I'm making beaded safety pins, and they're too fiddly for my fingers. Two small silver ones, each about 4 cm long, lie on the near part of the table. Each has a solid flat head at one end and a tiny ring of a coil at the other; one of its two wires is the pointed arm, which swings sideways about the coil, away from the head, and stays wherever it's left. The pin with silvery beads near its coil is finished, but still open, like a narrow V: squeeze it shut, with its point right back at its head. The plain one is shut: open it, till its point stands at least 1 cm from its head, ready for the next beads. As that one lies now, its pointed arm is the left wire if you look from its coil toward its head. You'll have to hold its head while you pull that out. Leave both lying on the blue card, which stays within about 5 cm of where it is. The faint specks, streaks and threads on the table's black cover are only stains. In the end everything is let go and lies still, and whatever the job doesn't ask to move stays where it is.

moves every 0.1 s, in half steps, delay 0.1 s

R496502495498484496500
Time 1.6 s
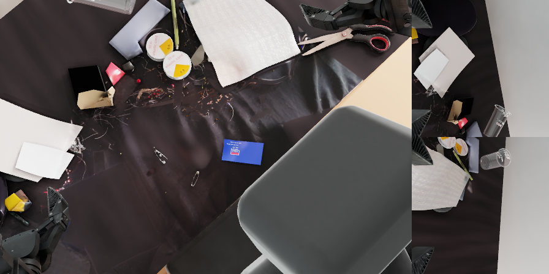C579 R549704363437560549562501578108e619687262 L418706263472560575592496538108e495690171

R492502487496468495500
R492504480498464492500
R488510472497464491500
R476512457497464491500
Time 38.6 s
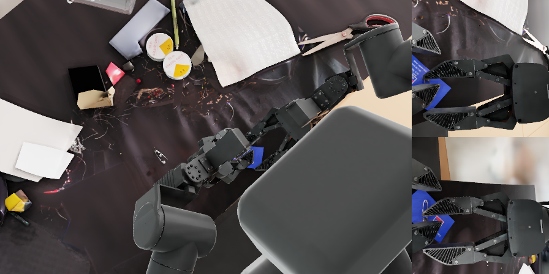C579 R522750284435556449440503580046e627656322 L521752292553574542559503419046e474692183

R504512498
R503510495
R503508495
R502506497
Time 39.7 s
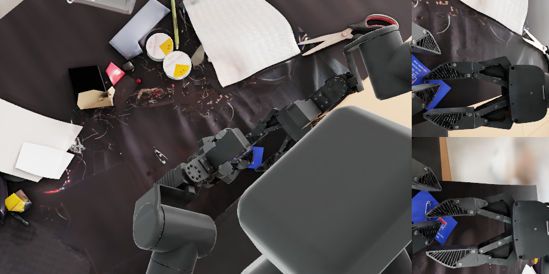C579 R523751283435556449440504580046e627656322 L521752292553574542559503419046e474692183

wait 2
R500504500
R500506500
R500506500
R500506500
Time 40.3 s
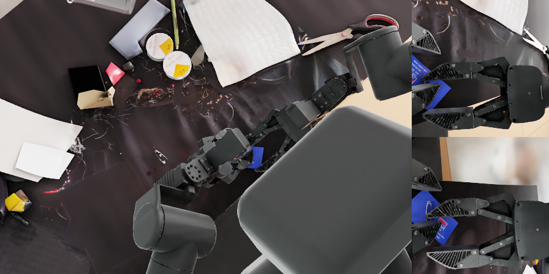C579 R523752283435556448440504580046e627657322 L521752292553574542559503419046e474692183

R503510499
R504512501
R506512502
R506510502
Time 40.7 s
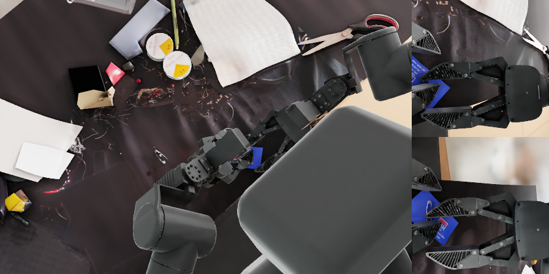C579 R522752283434555448440503580046e626658321 L521752292553574542559503419046e474692183

R508510503
R508510503
R508510503
R508510503
R508510503
R508510503
R508510503
R508510503
R508510503
R508510503
R508510503
R508510503 L497502501
R508510503 L494504501
R508510503 L494506501
R508510503 L494506501
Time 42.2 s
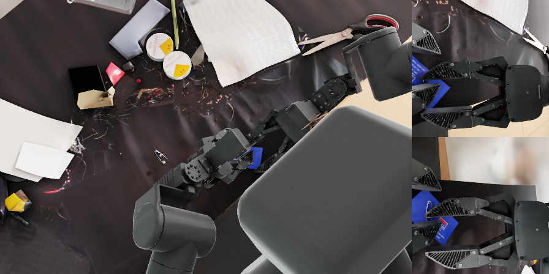C579 R522752283434555448440503580046e626658321 L521752292553574541559503419046e474692183

R508510503 L496506499
R508510503 L497506501
R508510503 L496508499
R508510503 L496510499
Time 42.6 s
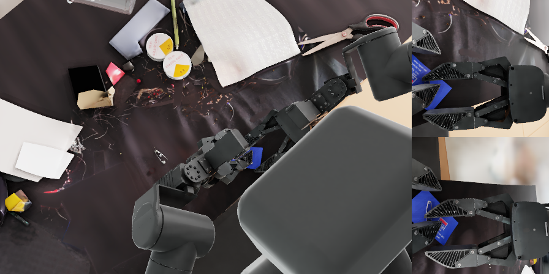C579 R522752283434555448440503580046e626658321 L521753292553574542559503419046e473692183

R508510503 L496510499
R508510503 L494510498
R508510503 L494508498
R508510503 L494508498
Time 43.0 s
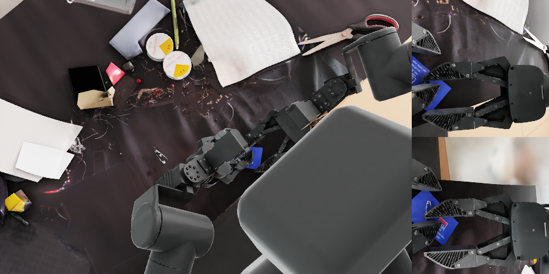C579 R522752283434555448440503580046e626658321 L521753292554573542558503419046e474692182

R508510503 L494510498
R508510503 L494510498
R508510503 L494508498
R508510503 L494508498
R508510503 L494510498
R508510503 L494510498
R508510503 L494508498
R508510503 L494508498
R508510503 L494510498
R508510503 L491512496499490502500
R508510503 L487514494499480502500
R508510503 L480514486499468502500
R508510503 L474514482496462502500
R508510503 L478514482496476502500
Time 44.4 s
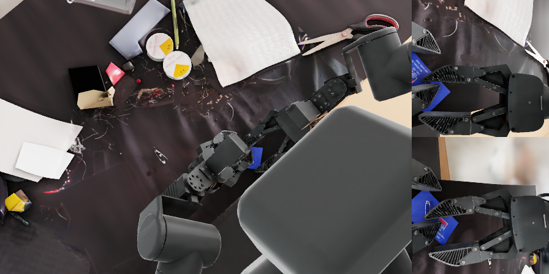C579 R522752283434555448440503580046e626658321 L520753292547572551570504429047e479691178

R508510503 L479514481496474502500
R508510503 L476514481496466502500
R508510503 L481514482496476502500
R508510503 L484516481496480502500
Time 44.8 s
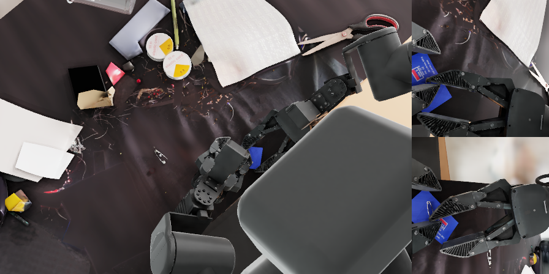C579 R522752283434555448440503580046e626658321 L517753290536572559583504445046e488690171

R508510503 L481516482496476502500
R508510503 L482514480494476501500
R508510503 L482514480494478501500
R508510503 L482514480496480502500
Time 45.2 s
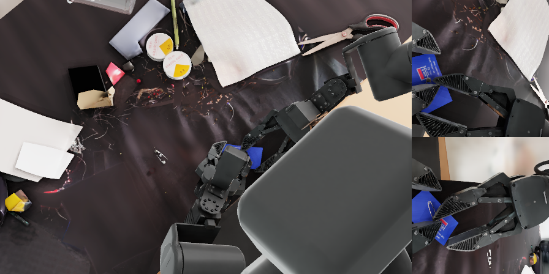C579 R522752283434555448440503580046e626658321 L516753288528572563590503456046e494689167

R508510503 L483514479496482502500
R508510503 L487514484496488502500
R508510503 L489516488496496502500
R508510503 L491516489
